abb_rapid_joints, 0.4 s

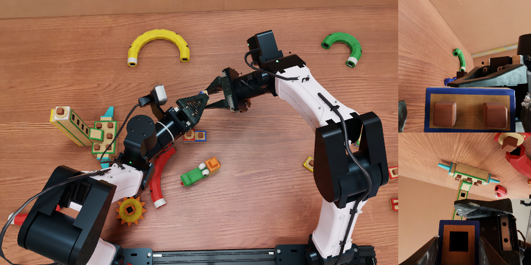R joints 16 117 85 -39 -61 99, 373 11 156, -8 88 -46, -96 -20 -21, 31. L joints -22 97 27 61 23 -68, 362 30 162, 69 -71 -14, -14 -32 94, 89. Camera 19 24 908, 34 1 -94, -2 -100 -1
T_ROB_R: MoveAbsJ [16.4,116.7,85.2,-39.1,-60.8,98.8], vmax, fine, tool0;
T_ROB_R: g_MoveTo 30.6;
T_ROB_L: MoveAbsJ [-22.3,97.1,27.3,60.9,23.4,-68.3], vmax, fine, tool0;
T_ROB_L: g_MoveTo 88.6;

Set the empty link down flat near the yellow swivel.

T_ROB_R: g_MoveTo 0.0;
T_ROB_L: MoveAbsJ [-22.6,98.0,27.8,62.4,23.1,-68.5], vmax, fine, tool0;
T_ROB_L: g_MoveTo 88.9;
